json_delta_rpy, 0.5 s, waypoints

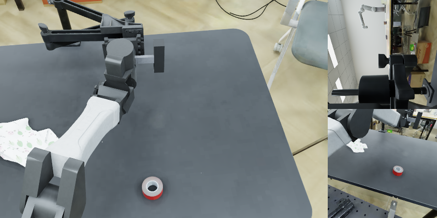R 725 -120 208, 100 7 -2, -2 1 -100, 71. Camera 55 -266 804, 57 0 -82, -1 -100 0

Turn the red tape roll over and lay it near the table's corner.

{"arm": {"position": {"x": -27.6, "y": -0.2, "z": 32.5}, "rotation": {"roll": -1.1, "pitch": -20.1, "yaw": 0.1}, "grip": 0.99}}
